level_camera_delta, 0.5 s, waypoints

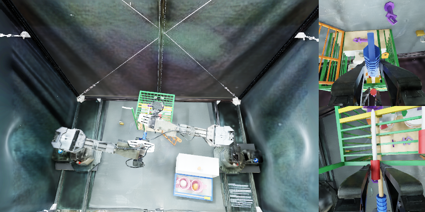R -52 1014 395, -25 85 45, 92 35 -15, 14. L -70 1050 287, 8 86 50, -99 1 13, 20. Camera 1234, 2 90 44, 100 -2 0

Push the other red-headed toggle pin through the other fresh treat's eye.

R503502521500499499486 L500500500500500500480
